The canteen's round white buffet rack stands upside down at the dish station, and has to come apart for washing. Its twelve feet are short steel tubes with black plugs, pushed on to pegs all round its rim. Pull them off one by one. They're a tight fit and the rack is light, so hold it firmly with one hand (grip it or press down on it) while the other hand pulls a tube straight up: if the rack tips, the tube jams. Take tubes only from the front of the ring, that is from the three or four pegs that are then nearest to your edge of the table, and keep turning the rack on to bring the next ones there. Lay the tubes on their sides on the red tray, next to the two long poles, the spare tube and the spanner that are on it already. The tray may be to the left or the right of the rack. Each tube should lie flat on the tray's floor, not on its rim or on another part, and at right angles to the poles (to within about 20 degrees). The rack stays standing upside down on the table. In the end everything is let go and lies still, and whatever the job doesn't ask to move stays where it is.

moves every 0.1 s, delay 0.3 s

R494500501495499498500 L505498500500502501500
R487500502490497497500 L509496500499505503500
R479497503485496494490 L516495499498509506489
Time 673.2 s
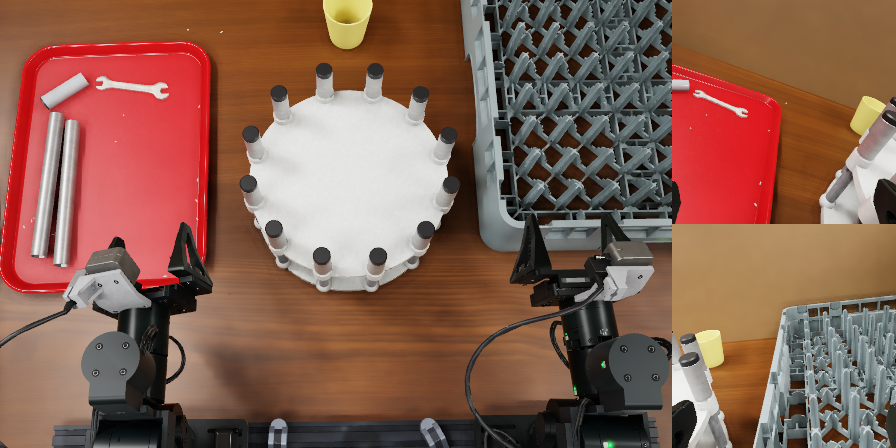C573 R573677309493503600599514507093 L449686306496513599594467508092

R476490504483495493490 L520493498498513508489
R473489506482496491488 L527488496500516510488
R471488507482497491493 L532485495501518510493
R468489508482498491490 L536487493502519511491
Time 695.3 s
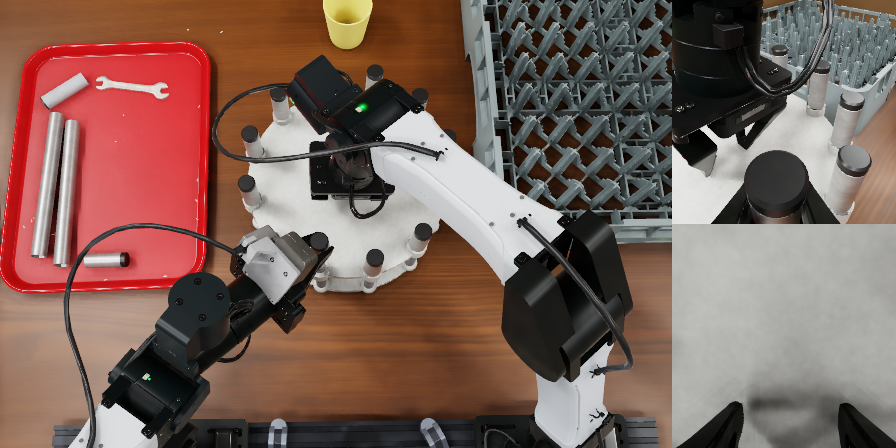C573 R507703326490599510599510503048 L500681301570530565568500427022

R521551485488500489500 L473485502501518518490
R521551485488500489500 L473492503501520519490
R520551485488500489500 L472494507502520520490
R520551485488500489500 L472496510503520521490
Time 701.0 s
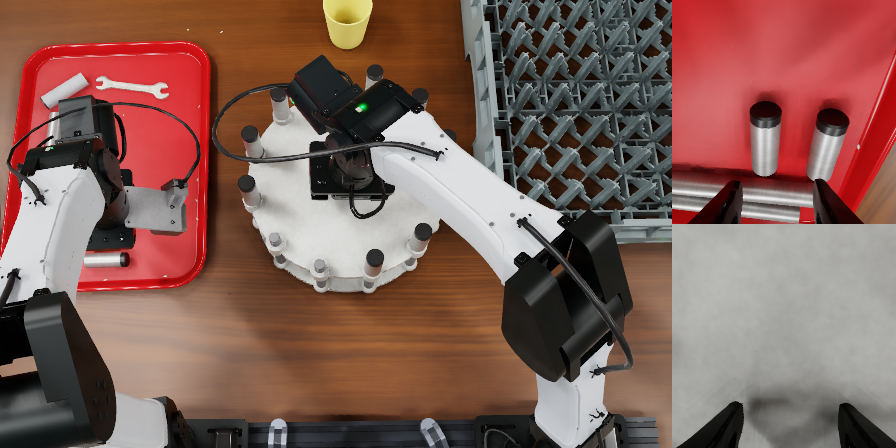C573 R507703326490599510599510503047 L431708314483598508512510401035

R520551485488500489500 L554480488510492472500
R521551485488500489500 L555480488509492472500
R521551486488500489500 L555479488509492472500
R521551485488500489500 L555479487508493471505
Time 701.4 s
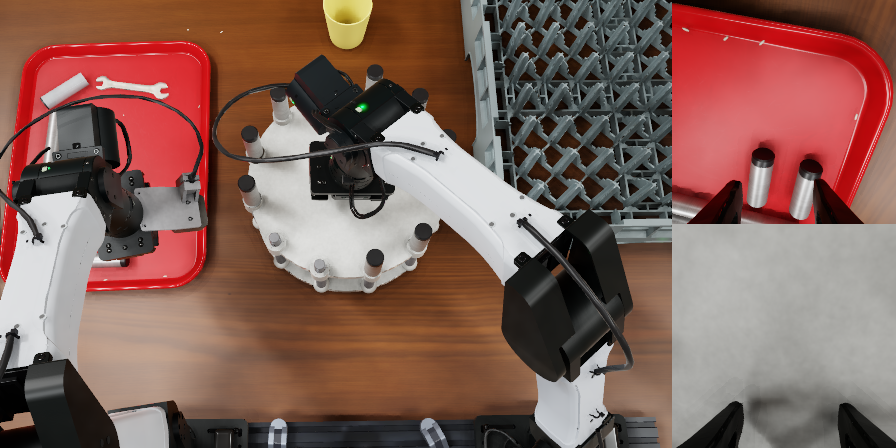C573 R507703326490599510599510503047 L444703312504598518522516404035

R520551485488500489500 L554479486508493471505
R520551485488500489500 L554477488509492471500
R520551485488500489500 L554477488508492471500
R520551485488500489500 L553477486507492471500
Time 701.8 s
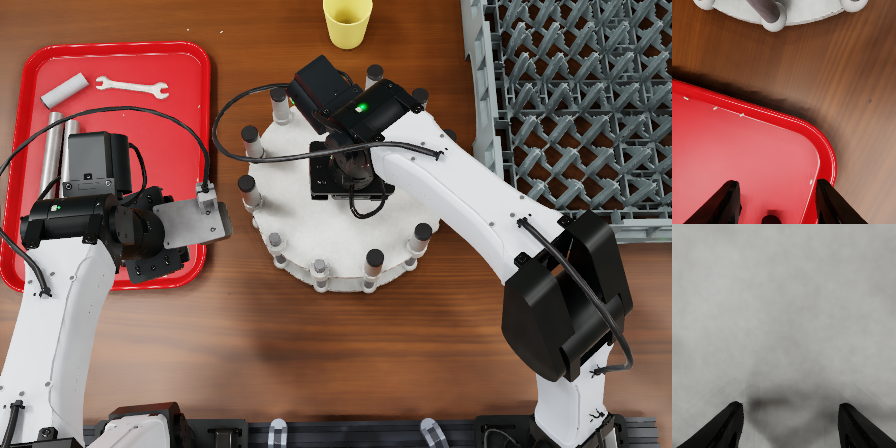C573 R507703326490599510599510503047 L458699306524593526532518407040

R520551485488500489500 L552477485506493471500
R521551485488500489500 L551478484505493471500
R521551485488500489500 L550478483504493470500
R521551485488500489500 L549480482502493470500
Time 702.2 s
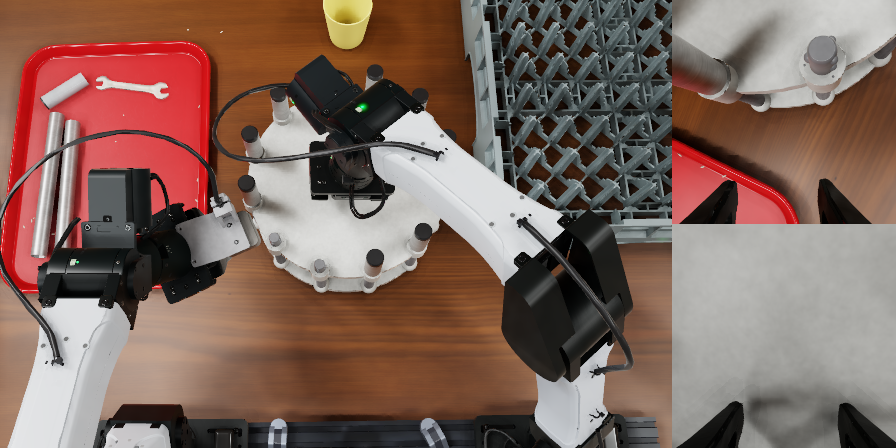C573 R507703326490599510599510503047 L472694303543582539543520412040

R520551485488500489500 L548481481501492471500
R520551485488500489500 L546483481499492472500
R520551485488500489500 L542485482499491473500
R520551485488500489500 L539489486498489474505
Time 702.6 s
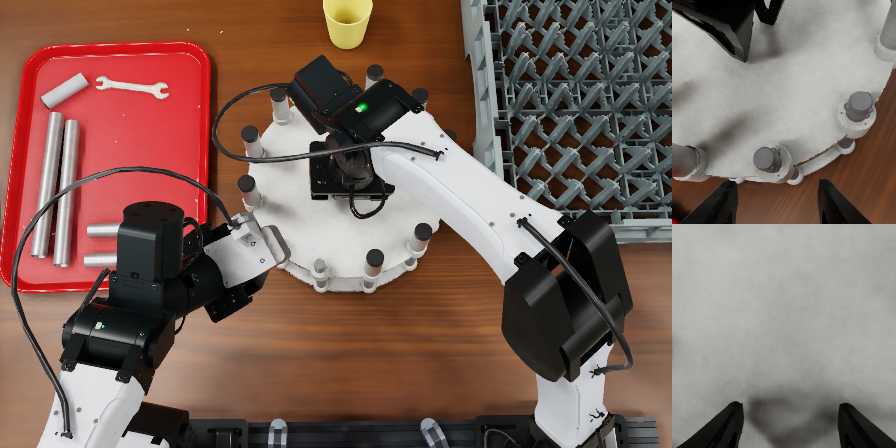C573 R507703326490599510599510503047 L486689300558565549550519415040

R521551485488500489500 L537492489498488475505
R521551485488500489500 L534497495497488480500
R521551485488500489500 L529502500496488486500
R520551485488500489500 L519505504495489491500
